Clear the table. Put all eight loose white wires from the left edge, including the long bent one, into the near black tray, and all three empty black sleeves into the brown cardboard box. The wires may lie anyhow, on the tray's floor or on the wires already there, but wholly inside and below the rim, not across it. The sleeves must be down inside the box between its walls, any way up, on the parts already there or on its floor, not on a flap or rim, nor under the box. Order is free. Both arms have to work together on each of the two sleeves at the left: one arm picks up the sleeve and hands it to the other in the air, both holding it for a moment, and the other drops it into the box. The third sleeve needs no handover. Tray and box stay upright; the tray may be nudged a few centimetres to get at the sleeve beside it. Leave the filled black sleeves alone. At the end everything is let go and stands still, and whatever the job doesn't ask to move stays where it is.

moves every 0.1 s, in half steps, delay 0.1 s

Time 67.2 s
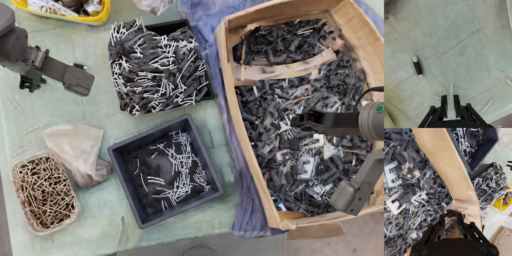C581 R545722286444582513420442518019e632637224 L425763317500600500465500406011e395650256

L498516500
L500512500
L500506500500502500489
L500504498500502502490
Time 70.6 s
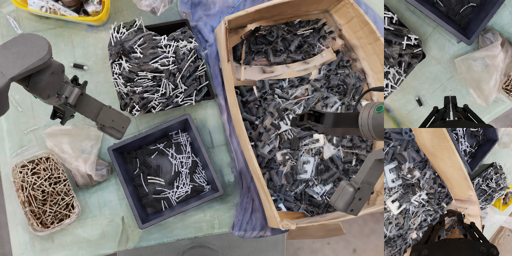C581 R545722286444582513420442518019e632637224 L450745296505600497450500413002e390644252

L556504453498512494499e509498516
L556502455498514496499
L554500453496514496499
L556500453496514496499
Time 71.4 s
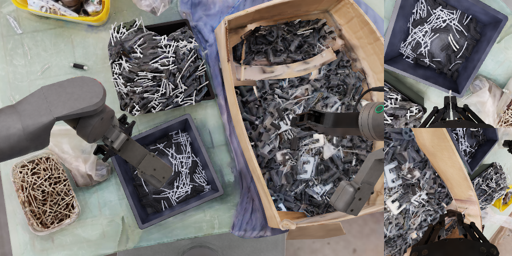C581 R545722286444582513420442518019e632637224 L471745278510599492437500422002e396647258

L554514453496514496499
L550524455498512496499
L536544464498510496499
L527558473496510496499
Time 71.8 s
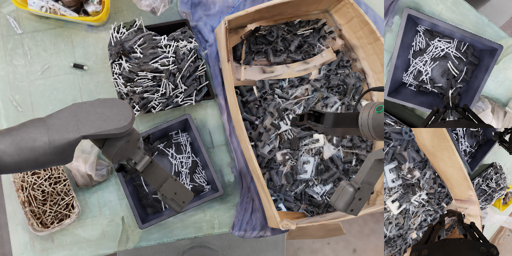C581 R545722286444582513420442518019e632637224 L481749270512599489431501428002e401652261

L513562481496506500499
L509560488
L504536494500500500514
L500514496500500500509
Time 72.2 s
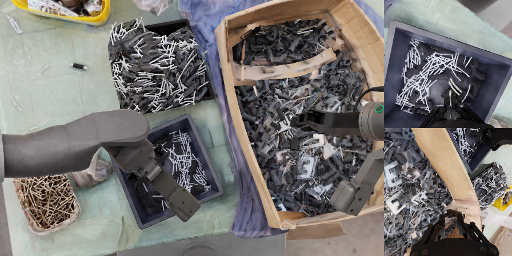C581 R545722286444582513420442518019e632637224 L483759268512598487430500429004e404657263

L500504498500502500506
hold
hold
hold
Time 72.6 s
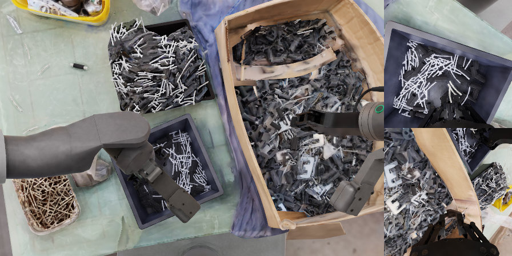C581 R545722286444582513420442518019e632637224 L482760268512598488429500429011e404657263

L498484502
L496464504
L494442508
L495432512
L497456510
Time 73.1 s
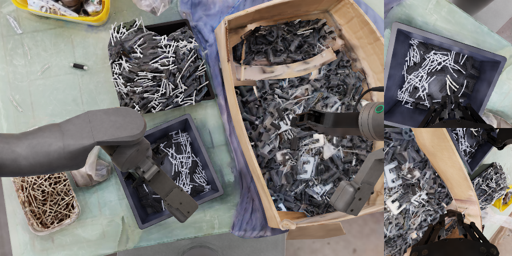C581 R545722286444582513420442518019e632637224 L481750268511598487429499430011e402654263

L500484506
hold
hold
L481500519502502500500
L462502536502506502500
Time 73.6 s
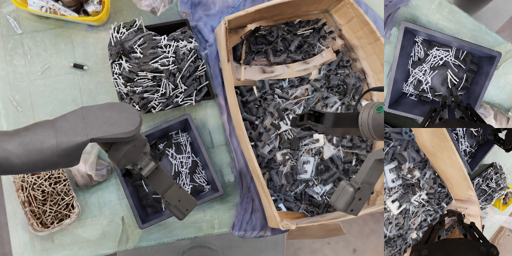C581 R545722286444582513420442518019e632637224 L481748270512598487428500431011e400651262

L447506551504508504500
L445506553504508504500
L445506553502506504500
L445506553502506504500
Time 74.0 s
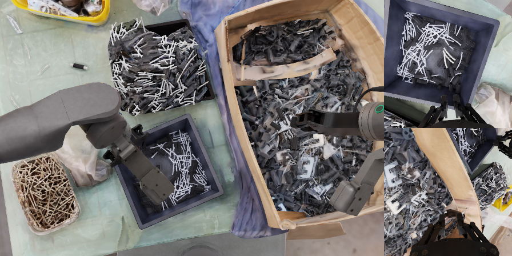C581 R545722286444582513420442518019e632637224 L470750279510599488424500435011e397648260

L445506553504508504500
L445506551504508504500
L445504551504508504500
L445504551504508504500
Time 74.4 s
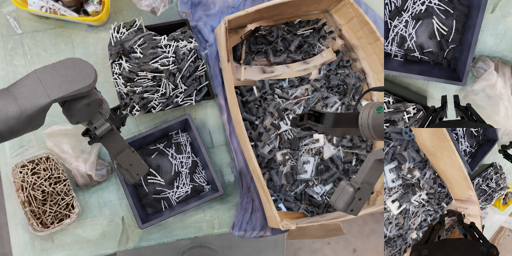C581 R545722286444582513420442518019e632637224 L460751289507599490420500441011e395645258

L445506551504508502500
L445506551504508502500
L445506553504506504500e500486504
L447504553504506504500e502488508
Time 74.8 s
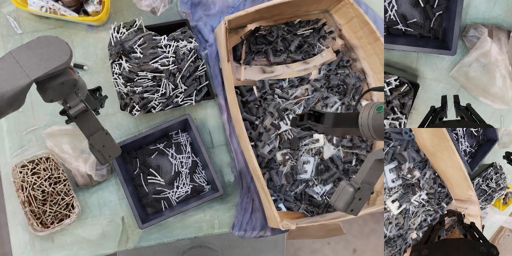C581 R545722286444582513420442518019e632637224 L449752299505600492416500446011e394643258

L447504553504508502500
L449506553504508502500
L447506551504508504500
L449504551504508502500
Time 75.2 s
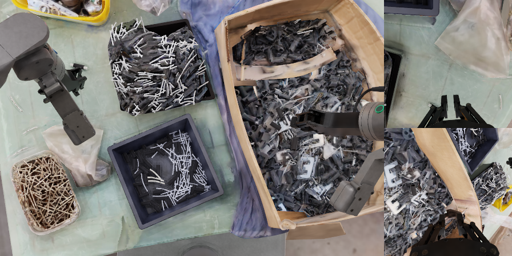C581 R545722286444582513420442518019e632637224 L439753309503600494413500451011e395642259

L449504551504508502500
L447504553504508502500
L449506551504508502500
L447506551504508502500
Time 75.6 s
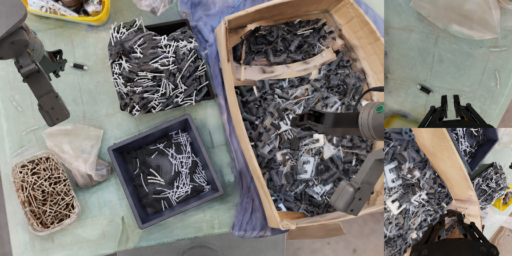C581 R545722286444582513420442518019e632637224 L429754319502600497410500457011e396642260

L469504530
L471504525500504502500
L471504527500506502500
L468504532502504502500
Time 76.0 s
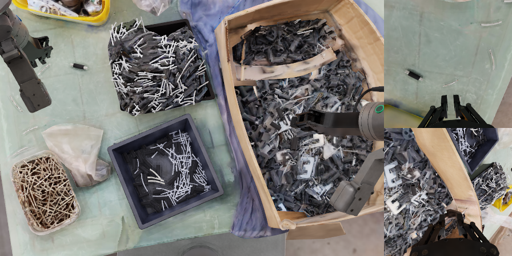C581 R545722286444582513420442518019e632637224 L422755325501600498408500461011e398643262

L483504517e504512502
L485504513502502500500e502512500
L487502515
L483500515500502500500
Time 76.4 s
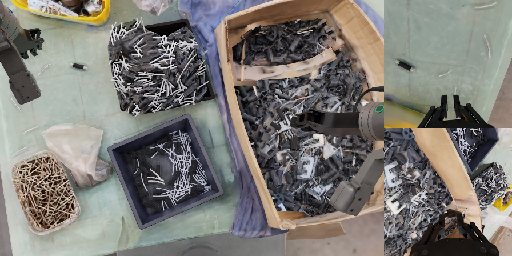C581 R545722286444582513420442518019e632637224 L418755328500600499407500462011e400645263

L489500513
L491502512502502502500
L491502510
L491502510500502500500
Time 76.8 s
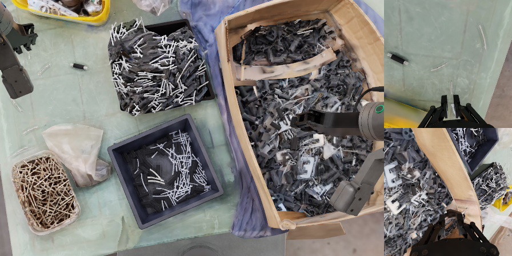C581 R545722286444582513420442518019e632637224 L416755331500600500407500464011e401645264

L488502509
L494502506
hold
hold
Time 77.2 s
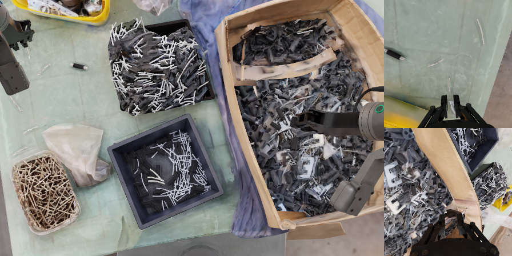C581 R545722286444582513420442518019e632637224 L415755332500600500407500464011e402646265

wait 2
L502530500500502500500
L502558500
L500554494
L498534496
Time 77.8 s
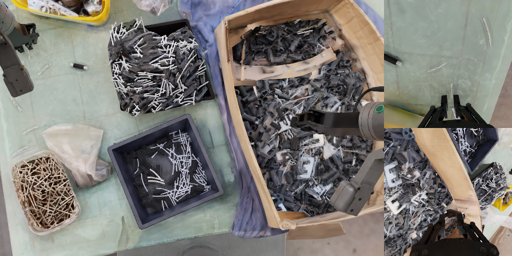C581 R545722286444582513420442518019e632637224 L415763332500600499406500466011e405649267

L498516500
L500512500
L498506500502500500489
L498506498500502500490
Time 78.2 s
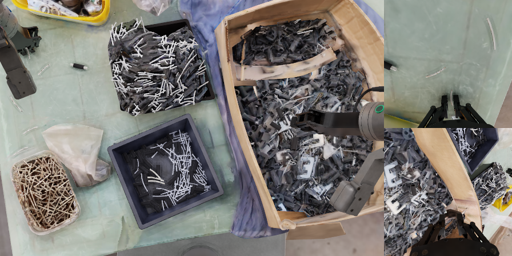C581 R545722286444582513420442518019e632637224 L415765333500600500406500465004e407651267

L498502496
hold
hold
hold
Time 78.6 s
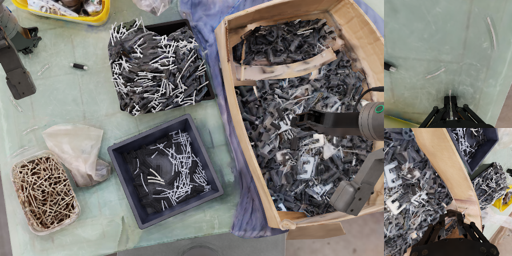C581 R545722286444582513420442518019e632637224 L415765333500600500406500466002e406650267

L498486498
L498472498
L502434504
L504406506
L505430512
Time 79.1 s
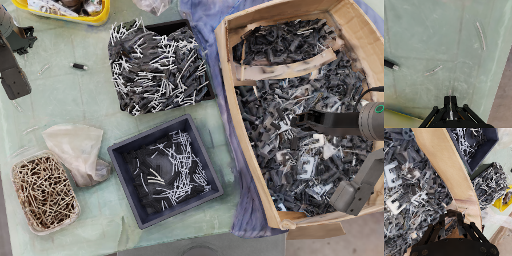C581 R545722286444582513420442518019e632637224 L414755331499600498406499466002e403647266

L505472510
L504496502
L502496502
L502496504
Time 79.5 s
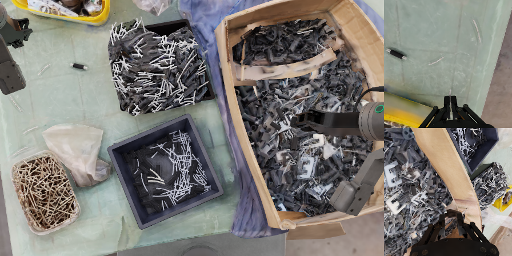C581 R545722286444582513420442518019e632637224 L415752332500600500406500466002e400643264

L502496504
L502498504
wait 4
L510478492
L519456481
L535462470500492500499
L548482460500486500499
L553496449498484498499
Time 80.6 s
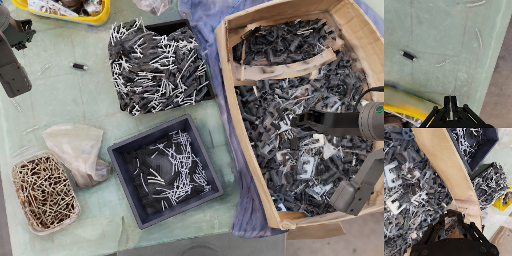C581 R545722286444582513420442518019e632637224 L421746327500600499408499461002e396640261

L553498447496480498499
L551500447496478498499
L553500447496480496499
L551502445496480496499
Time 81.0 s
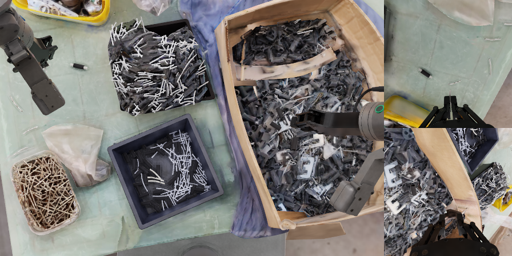C581 R545722286444582513420442518019e632637224 L431745317502600497415500447002e394640258

L551502447496480498499
L551502445496480498499
L553502445496478498499
L551502445496478496499
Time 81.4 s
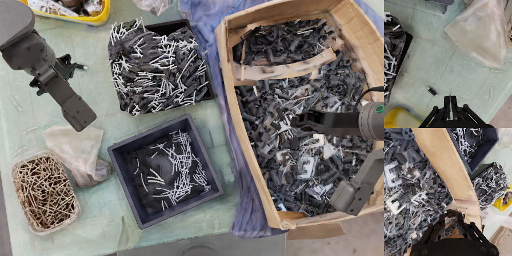C581 R545722286444582513420442518019e632637224 L442745307504600496425500434002e392640256

L553502445496480496499
L551502447498480498499
L553500447498480496499
L555500445496480496499
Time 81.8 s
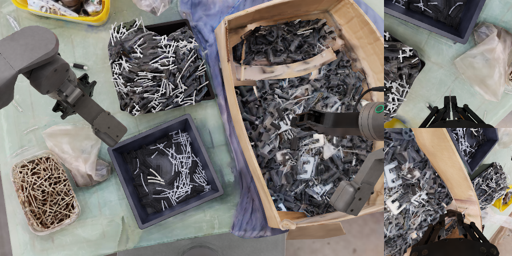C581 R545722286444582513420442518019e632637224 L452745297507600495437500423002e392642255

L553502447496478496499
L555502447498480496499
L553502445498480496499
L555500445498480496499
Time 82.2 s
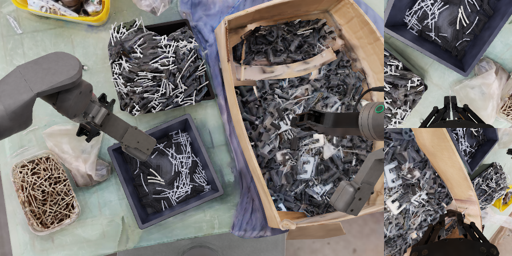C581 R545722286444582513420442518019e632637224 L462745287510599494450500413002e393645256

L555500445498480496499
L555500445498480494499
L555502445498480494499
L553512447498480496499
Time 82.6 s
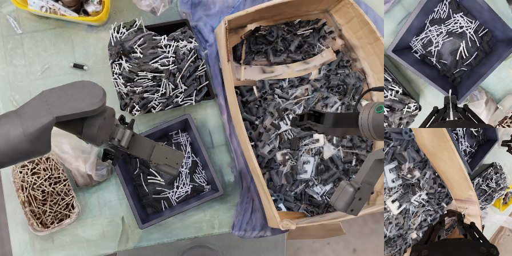C581 R545722286444582513420442518019e632637224 L473745278514599495465500406002e395650256

L553520449498480496499
L542540460496482496499
L531556470496486496499
L517564483498492500499
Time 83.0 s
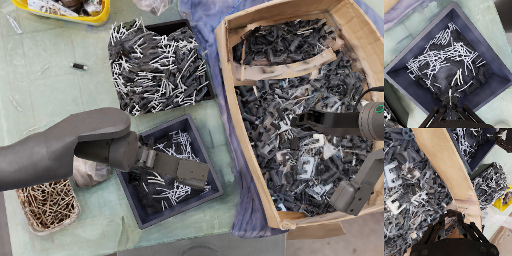C581 R545722286444582513420442518019e632637224 L482752271517598496477500403002e399658256

L509562488
L504536494500500500514
L500514494500500500509
L500502498500500500506
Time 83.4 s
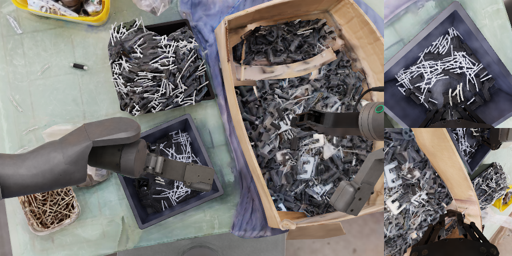C581 R545722286444582513420442518019e632637224 L483760269517598496478500402011e401663256

hold
hold
hold
L496484500
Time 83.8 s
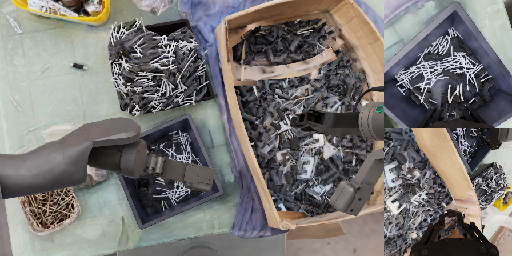C581 R545722286444582513420442518019e632637224 L483760269517598496478500402011e401663255

L492464502
L490442507
L488432505
L494456504
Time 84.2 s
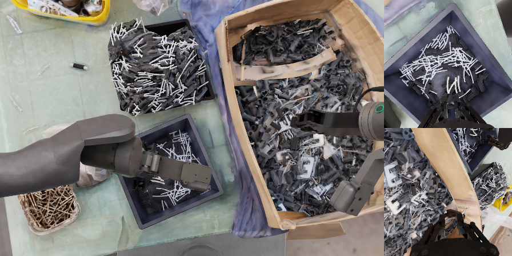C581 R545722286444582513420442518019e632637224 L481750269517598496478499402011e399660255

L500484504
hold
hold
L479500517500490502500
L460500536500480504500
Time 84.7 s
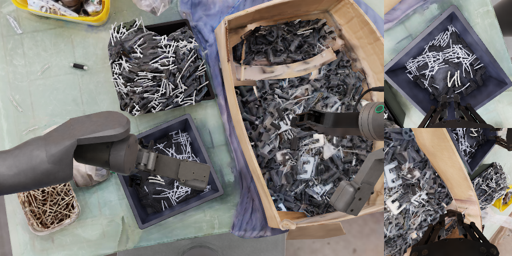C581 R545722286444582513420442518019e632637224 L480748271517598496480499402011e397657254

L445502553502474506500
L445502553500474504500
L443502553500474504500
L443502553500474504500
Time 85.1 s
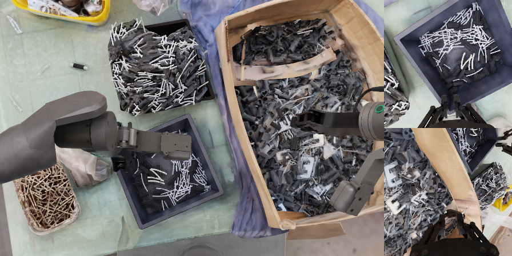C581 R545722286444582513420442518019e632637224 L469749281514599499498499400011e393655251

L445502551500472506500
L443502553502472506500
L443502553500474506500
L441502553500474504500
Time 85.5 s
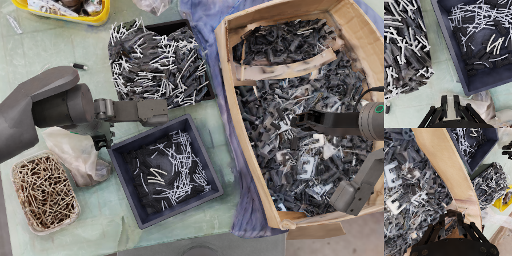C581 R545722286444582513420442518019e632637224 L458749291511599501516499401011e391654249

L443502553500474504500
L443502553500474506500
L445502551498474506500
L447500553498474504500
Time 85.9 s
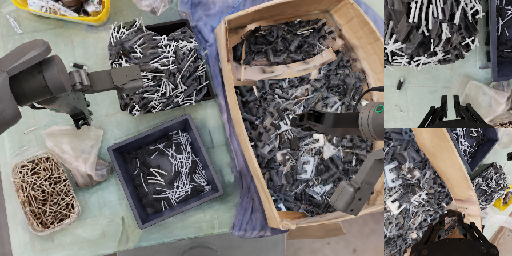C581 R545722286444582513420442518019e632637224 L447749301507600502534500406011e391653249

L445500553498474504500
L445500553498472504500
L445500553500472504500
L447500553500474504500
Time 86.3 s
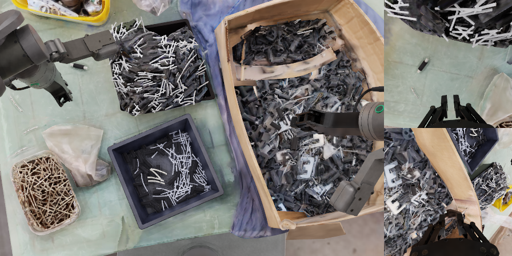C581 R545722286444582513420442518019e632637224 L436750311504600502551499414011e392653250

L468500532498484502500
L473502527498486502500
L471506529498486502500
L468506532500486502500
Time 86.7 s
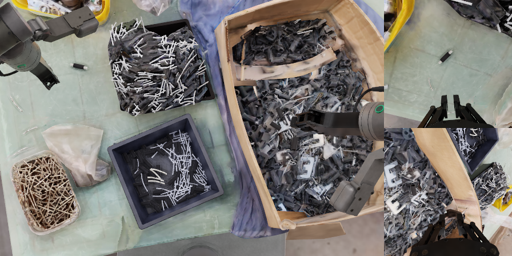C581 R545722286444582513420442518019e632637224 L429750317502600501560500420011e394654253

L481502521500490502500
L487508513500492500500e507494514
L491514512498492500500e509496514
L483516513498492504500
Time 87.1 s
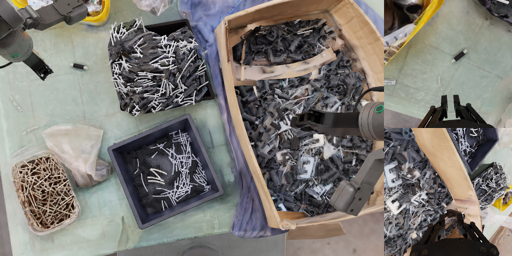C581 R545722286444582513420442518019e632637224 L426752320502600500566499425011e395654255

L491512510500494502500
L490512507500494502500
L492512506500494500500
L492512506500494500500
